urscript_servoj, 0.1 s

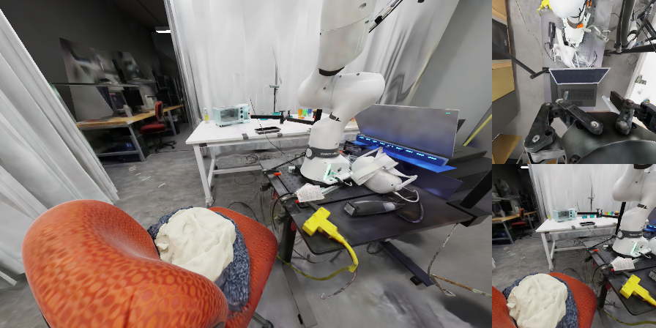R joints -138 -30 -20 -95 -10 68 16, 344 46 616, -1 0 -100, -8 100 0, 88. Camera -407 -482 373, 14 87 -47, 98 -18 -5
servoj([-2.4139, -0.5244, -0.3514, -1.6646, -0.1829, 1.1787, 0.2806])
rq_move(1)

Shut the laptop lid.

servoj([-2.4147, -0.5377, -0.3493, -1.6851, -0.1842, 1.1877, 0.2822])
rq_move(11)
